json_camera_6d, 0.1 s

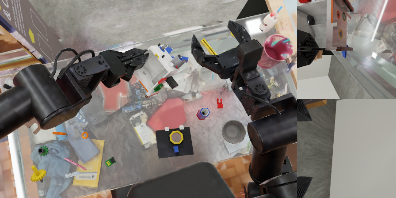R 168 -202 825, -36 -81 47, 93 -37 8, 103. L -16 -124 856, 63 -35 69, -60 -78 16, 4. Camera 961, 0 -20 -98
{"right": {"position": [0.168, -0.202, 0.825], "rotation": [-0.111, -0.461, -0.881, 0.926, -0.369, 0.077], "gripper": 0.103}, "left": {"position": [-0.016, -0.124, 0.856], "rotation": [-0.489, 0.516, 0.704, -0.600, -0.784, 0.158], "gripper": 0.004}}

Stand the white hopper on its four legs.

{"right": {"position": [0.168, -0.202, 0.825], "rotation": [-0.111, -0.461, -0.881, 0.926, -0.369, 0.077], "gripper": 0.103}, "left": {"position": [-0.014, -0.132, 0.855], "rotation": [-0.595, 0.429, 0.680, -0.489, -0.864, 0.118], "gripper": 0.000}}
